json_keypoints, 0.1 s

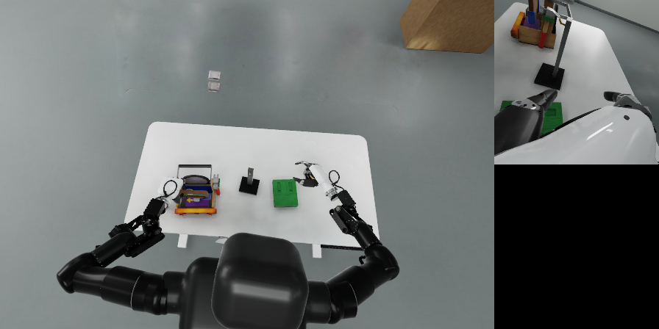R 484 -206 184, 22 90 -39, 94 -9 32, 55, tips -18 109 204, -16 184 218, -32 110 174, -53 115 167, -72 125 156. L 372 271 186, 12 -35 -93, 98 -8 16, 13, tips 30 118 189, 33 168 199, 39 126 148, 60 131 142, 82 134 135. Camera 37 5 1247, 41 0 -91, 4 -100 1
{"right": {"points": [457.8, -313.2, 230.5, 448.6, -202.1, 172.2, 519.8, -209.2, 196.4], "thumb": [-18.0, 108.7, 203.8], "index": [-16.5, 184.5, 217.7], "middle": [-31.5, 109.6, 173.8], "ring": [-53.0, 115.3, 167.3], "little": [-72.0, 125.1, 156.5]}, "left": {"points": [357.6, 312.9, 297.7, 388.6, 270.0, 188.8, 356.3, 272.6, 183.5], "thumb": [30.2, 117.5, 189.0], "index": [32.8, 168.0, 198.9], "middle": [38.7, 125.9, 148.2], "ring": [60.2, 130.6, 141.7], "little": [81.5, 134.3, 135.2]}}

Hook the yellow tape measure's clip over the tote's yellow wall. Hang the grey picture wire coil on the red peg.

{"right": {"points": [462.7, -355.0, 202.8, 452.3, -245.7, 136.6, 538.3, -261.6, 158.1], "thumb": [-17.7, 107.2, 204.3], "index": [-15.8, 187.1, 216.8], "ring": [-52.9, 115.3, 167.2]}, "left": {"points": [359.0, 310.6, 299.0, 384.3, 268.3, 189.2, 364.6, 269.9, 185.9], "index": [32.8, 167.8, 198.8], "middle": [38.6, 125.9, 148.1], "ring": [60.2, 130.6, 141.6]}}
